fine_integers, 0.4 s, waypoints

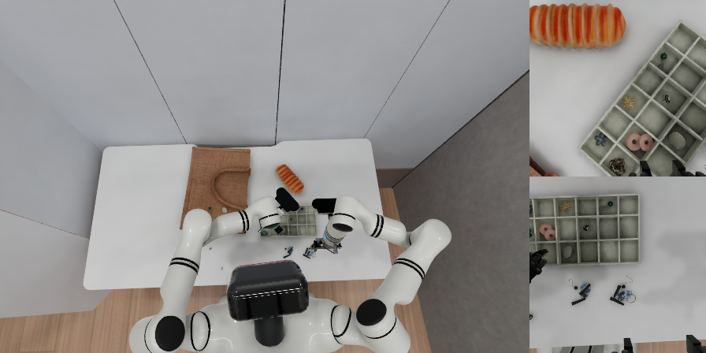R 213 -203 181, -11 0 -99, 0 -100 0, 59. L 324 -34 75, 12 -7 -99, -78 -63 -5, 27. Camera 68 11 1303, 35 -1 -94, -4 -100 0
21309,-20329,18124,31353,-58,-1682,5940,32366,-3404,7544,28134,-13452,2156,2737

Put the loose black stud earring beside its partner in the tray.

21314,-20335,18124,31356,-53,-1665,5940,28740,-2056,7236,30429,-7143,1650,2664
